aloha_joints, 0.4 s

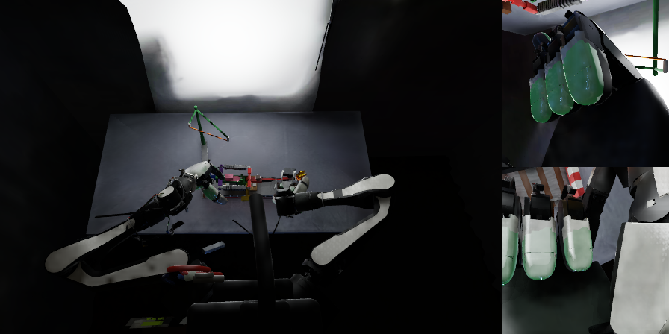R joints -28 -68 26 138 79 67, 347 -213 156, 44 -89 -15, -14 -23 96, 15, tips 31 86 67, 35 47 73, 15 70 -3, 30 67 -19, 44 66 -31. L joints 2 -24 14 49 42 -40, 284 99 231, -12 -68 -72, 96 10 -26, 84, tips 2 -131 86, 3 -22 91, 16 -80 19, 36 -79 13, 54 -79 7. Camera -132 25 1203, 46 -3 -89, -1 -100 2
[0.037, -0.413, 0.249, 0.859, 0.740, -0.689, 0.86, 0.002, -0.131, 0.086, 0.003, -0.022, 0.091, 0.016, -0.080, 0.019, 0.036, -0.079, 0.013, 0.054, -0.079, 0.007, -0.486, -1.178, 0.462, 2.408, 1.385, 1.166, 0.15, 0.031, 0.086, 0.067, 0.035, 0.047, 0.073, 0.015, 0.070, -0.003, 0.030, 0.067, -0.019, 0.044, 0.066, -0.031]

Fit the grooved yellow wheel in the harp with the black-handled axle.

[0.037, -0.413, 0.249, 0.859, 0.740, -0.689, 0.91, 0.002, -0.131, 0.086, 0.003, -0.023, 0.091, 0.016, -0.080, 0.019, 0.036, -0.079, 0.013, 0.054, -0.079, 0.007, -0.485, -1.177, 0.466, 2.409, 1.384, 1.162, 0.44, 0.030, 0.095, 0.069, 0.035, 0.041, 0.076, 0.015, 0.070, -0.003, 0.030, 0.067, -0.019, 0.044, 0.066, -0.031]
